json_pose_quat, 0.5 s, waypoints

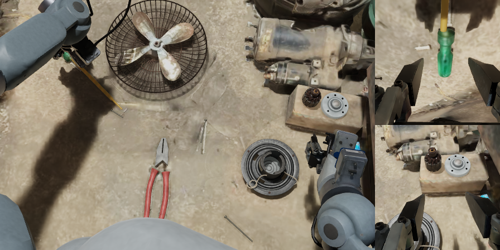R 479 -140 218, 69 15 -71, 21 -98 0, 50. L 504 562 71, 15 35 -92, -93 36 -1, 51. Camera 87 23 1203, 29 12 -95, 39 -92 0
{"right": {"position": [0.479, -0.140, 0.218], "rotation": [0.039, -0.918, -0.098, -0.382], "gripper": 0.050}, "left": {"position": [0.504, 0.562, 0.071], "rotation": [0.165, -0.557, 0.807, 0.106], "gripper": 0.051}}

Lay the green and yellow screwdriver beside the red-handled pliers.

{"right": {"position": [0.477, -0.142, 0.215], "rotation": [0.036, -0.919, -0.097, -0.379]}, "left": {"position": [0.507, 0.572, 0.049], "rotation": [0.176, -0.554, 0.805, 0.116], "gripper": 0.052}}
